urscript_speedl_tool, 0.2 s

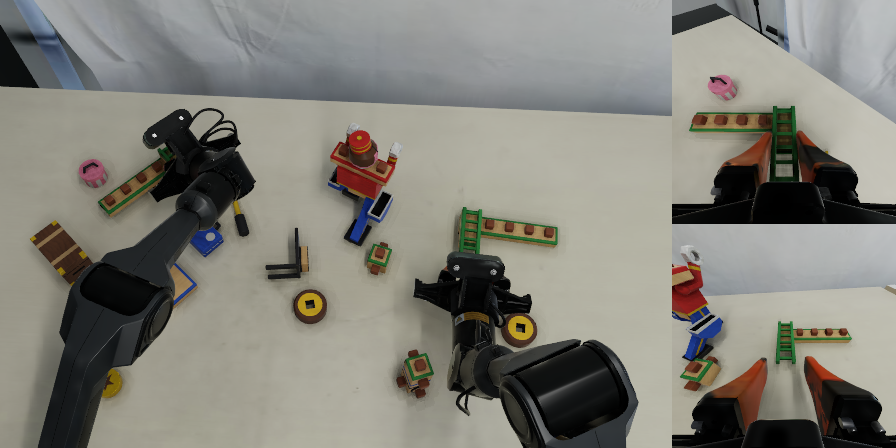R 203 925 403, 14 50 86, 99 -1 -15, 50. L -257 943 601, -48 70 53, 74 0 67, 31. Camera 989, 0 89 46, 100 0 0

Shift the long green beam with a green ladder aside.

speedl(in_tool([0.000, 0.000, 0.000, 0.00, 0.00, 0.00]), a=5) # right
rq_move(129) # right
speedl(in_tool([-0.001, -0.002, 0.003, 0.00, -0.02, 0.02]), a=5) # left
rq_move(138) # left
